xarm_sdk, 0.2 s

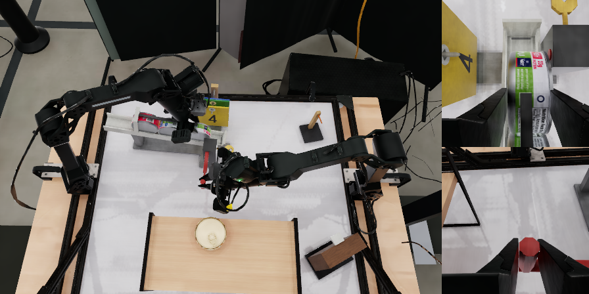R -27 55 174, 5 81 -58, 100 -6 0, 14. L 156 86 177, -3 -40 -92, -100 6 1, 30. Camera -303 12 1066, 40 -1 -92, 2 -100 1
right.set_servo_cartesian([-26.7, 55.3, 174.1, -179.6, -54.4, 86.1])
right.set_gripper_position(148)
left.set_servo_cartesian([156.3, 86.0, 176.5, 179.5, -23.7, -93.5])
left.set_gripper_position(324)

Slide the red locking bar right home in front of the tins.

right.set_servo_cartesian([-26.7, 55.3, 174.1, -179.5, -54.3, 86.0])
right.set_gripper_position(0)
left.set_servo_cartesian([156.5, 91.6, 177.6, 179.7, -23.2, -93.7])
left.set_gripper_position(0)
